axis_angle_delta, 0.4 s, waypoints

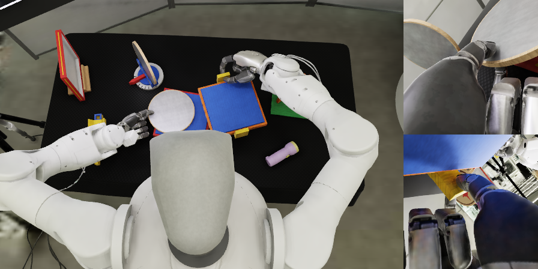R 548 -68 160, -17 65 -74, -97 -25 0, 11, tips -38 -86 195, -37 -104 195, -22 -79 98, -2 -81 91, 17 -86 81. L 445 183 65, 55 -84 0, 0 0 -100, 8, tips -38 88 190, -39 104 191, -24 80 97, -4 80 92, 15 86 82. Camera -12 -11 1218, 31 1 -95, 3 -100 0

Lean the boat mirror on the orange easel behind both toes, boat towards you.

right position: 0.1 0.8 -0.1; rotation: -0.01 0.00 -1.00 1.9; gripper: 0.0; thumb: 0.0 0.0 0.0; ring: 0.0 0.0 0.0
left position: -1.8 4.2 5.6; rotation: -0.97 -0.15 0.21 5.3; gripper: 0.0; index: 0.0 0.1 0.0
